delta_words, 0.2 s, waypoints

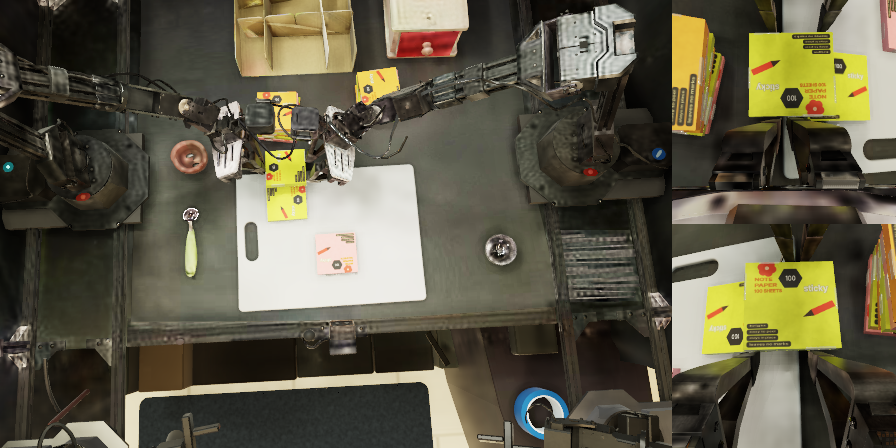R -49 963 307, -59 78 -22, -5 24 97, 40. L -147 963 314, 52 84 -18, 6 -24 -97, 4. Camera 1002, 0 98 20, 100 0 0

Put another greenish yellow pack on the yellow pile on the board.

R left 10 up 28 near 15 tipaway 4 tipleft 3 close 1 L right 7 up 18 near 13 tipaway 4 ccw 1 tipright 2 close 1
